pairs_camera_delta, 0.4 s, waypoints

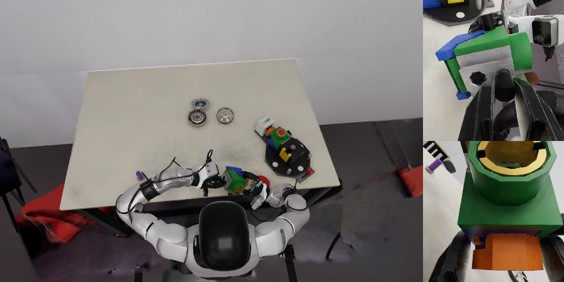R 110 152 997, -88 -47 -9, 46 -76 -46, 63. L 38 154 927, 84 19 51, 19 77 -61, 17. Camera 1049, 0 -50 -87

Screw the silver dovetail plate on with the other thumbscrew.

R: position x=+0 y=+0 z=+0 grip=-15 | L: position x=+0 y=+0 z=+0 grip=-6
